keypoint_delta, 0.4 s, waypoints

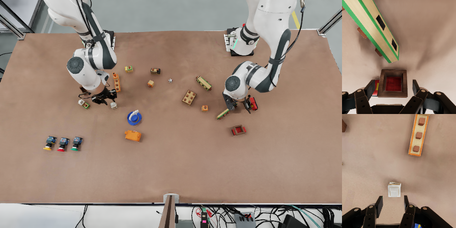R -391 854 384, 0 100 -1, 92 1 39, 46. L 460 905 401, 56 82 12, -22 1 98, 76. Camera 928, -2 94 33, 100 2 0

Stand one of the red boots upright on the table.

R500500500504500502496500498 L504509497498501499498502509
